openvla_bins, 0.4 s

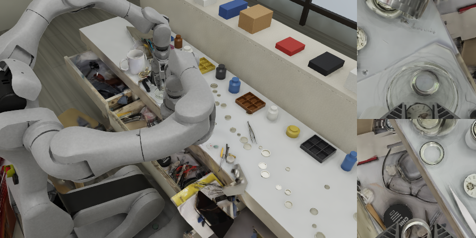R -21 33 1335, -4 53 85, 99 -7 8, 32. L -69 -148 1529, -1 61 79, -99 10 -9, 27. Camera 999, 0 -72 -70

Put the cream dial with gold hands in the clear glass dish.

72 133 201 128 167 167 42 128 131 132 128 128 128 43
